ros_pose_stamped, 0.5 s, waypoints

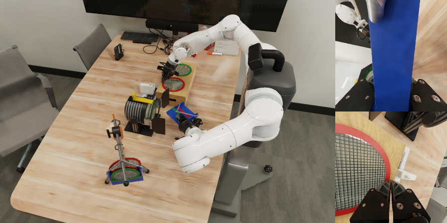R 536 -336 116, 40 14 -91, 85 31 42, 0. L 363 -35 113, 63 -73 -27, -37 4 -93, 21. Camera 182 810 1042, 19 -67 -71, -96 -27 0
right_pose: {position: {x: 0.5360, y: -0.3359, z: 0.1165}, orientation: {x: 0.560, y: 0.800, z: 0.176, w: 0.125}}
right_gripper: {position: 0.0000}
left_pose: {position: {x: 0.3627, y: -0.0348, z: 0.1127}, orientation: {x: -0.371, y: 0.707, z: -0.587, w: 0.136}}
left_gripper: {position: 0.0206}

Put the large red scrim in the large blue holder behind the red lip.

right_pose: {position: {x: 0.4865, y: -0.3359, z: 0.1127}, orientation: {x: 0.560, y: 0.802, z: 0.171, w: 0.118}}
left_pose: {position: {x: 0.3628, y: -0.0347, z: 0.1125}, orientation: {x: -0.371, y: 0.707, z: -0.587, w: 0.136}}
left_gripper: {position: 0.0000}
